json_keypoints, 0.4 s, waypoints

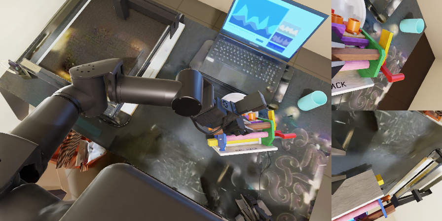R 208 -266 134, 54 71 -45, 63 1 78, 31. L 427 -162 196, 30 -68 -67, -80 -56 21, 20. Camera 166 16 899, 24 13 -96, 49 -87 0
{"right": {"points": [142.9, -351.4, 187.9, 191.8, -266.3, 114.4, 223.9, -265.7, 154.0]}, "left": {"points": [391.8, -79.9, 276.5, 411.3, -172.8, 200.4, 443.3, -150.4, 191.8]}}

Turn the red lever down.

{"right": {"points": [143.0, -351.6, 187.9, 191.9, -266.5, 114.2, 224.1, -265.9, 154.0]}, "left": {"points": [422.0, -61.6, 280.8, 438.5, -159.0, 212.0, 453.4, -148.6, 203.7]}}
